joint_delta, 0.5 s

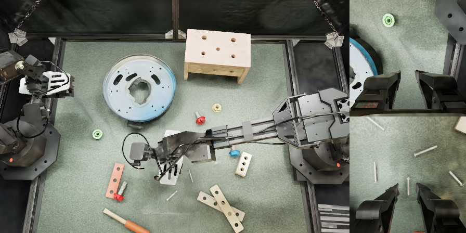R joints 6 31 -4 -2 64 14, -45 -1 37, 1 -1 -100, -100 8 -1, 27. L joints 51 -34 55 -7 62 145, 144 325 118, 1 -19 -98, -1 98 -19, 22. Camera -181 -7 887, 32 0 -95, 2 -100 0

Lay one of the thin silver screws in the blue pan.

R501507521499477503499 L500501500500500500501
